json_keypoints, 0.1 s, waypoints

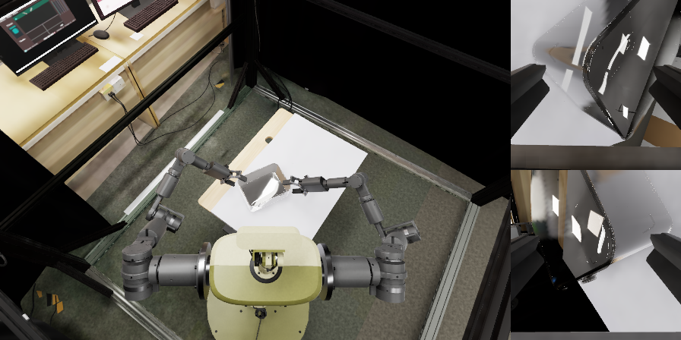R 445 -135 104, 18 77 -61, -14 -60 -79, 78. L 472 100 96, -9 -74 -66, -6 -66 75, 78. Camera -118 39 1387, 46 -1 -89, 1 -100 1
{"right": {"points": [423.7, -227.6, 177.1, 451.7, -106.0, 142.5, 438.3, -164.1, 65.2]}, "left": {"points": [482.0, 189.2, 175.6, 468.7, 67.8, 132.5, 474.5, 132.2, 59.5]}}

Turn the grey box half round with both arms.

{"right": {"points": [407.5, -222.3, 174.3, 436.4, -100.8, 140.0, 422.6, -158.5, 62.6]}, "left": {"points": [497.5, 184.4, 173.6, 487.1, 62.3, 131.7, 491.6, 126.1, 58.1]}}
